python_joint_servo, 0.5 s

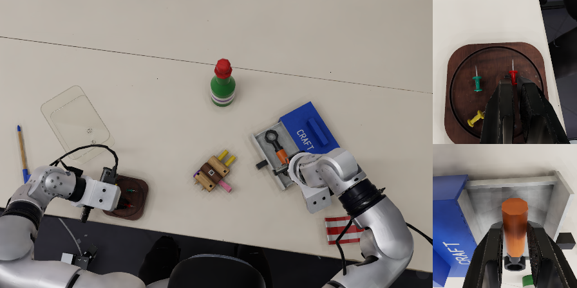R joints -73 -55 62 6 -79 -71 21, 303 -123 33, 21 14 -97, -57 82 0, 19. L joints -35 86 -71 17 -38 -41 -61, 177 219 21, -7 -67 -74, -99 12 -2, 5. Camera 88 7 970, 25 3 -97, 14 -99 0
right.servo_j([-1.279, -0.963, 1.089, 0.100, -1.370, -1.242, 0.374])
right.gripper.move(0.019)
left.servo_j([-0.603, 1.498, -1.235, 0.305, -0.672, -0.708, -1.060])
left.gripper.move(0.005)

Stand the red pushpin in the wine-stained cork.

right.servo_j([-1.261, -0.956, 1.098, 0.100, -1.386, -1.229, 0.366])
right.gripper.move(0.000)
left.gripper.move(0.000)
